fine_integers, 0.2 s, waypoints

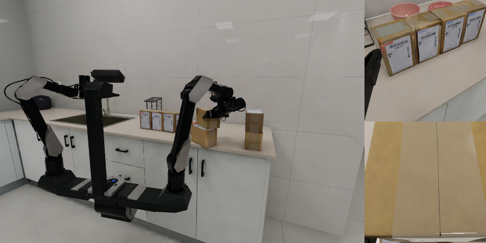R 300 -470 161, 76 50 -43, 55 -84 -1, 79. L 293 130 284, 73 -68 -8, -68 -73 -1, 105. Camera -737 -523 371, 95 20 -22, 21 -98 0
30000,-47003,16138,-23182,-6836,-14667,7873,29304,12983,28414,18637,-7421,17235,10533

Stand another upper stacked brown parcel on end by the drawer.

29919,-47005,16273,-23137,-6851,-14653,6168,29301,12974,28411,18700,-7523,17197,10600
